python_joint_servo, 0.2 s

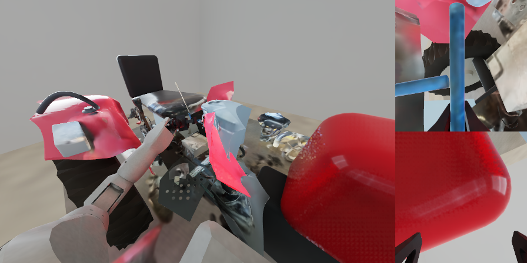R joints 50 -100 -79 151 21 -11 80, 392 -215 597, 81 0 -59, 27 89 37, 89. L joints 6 44 10 -106 -34 29 45, 654 522 395, 89 16 -43, -33 -44 -84, 12. Torso joints -100. Base. Head 33 35. Camera 111 79 799, 69 45 -57, 54 -84 -1
right.servo_j([0.873, -1.747, -1.387, 2.643, 0.371, -0.192, 1.405])
right.gripper.move(0.089)
left.servo_j([0.111, 0.769, 0.183, -1.847, -0.590, 0.515, 0.785])
left.gripper.move(0.012)
torso.move(-0.100)
base.move(0.000, 0.000, 0.000)
head.move(0.571, 0.612)

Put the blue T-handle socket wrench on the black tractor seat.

right.gripper.move(0.090)
left.servo_j([0.192, 0.754, 0.184, -1.817, -0.556, 0.570, 0.822])
left.gripper.move(0.000)
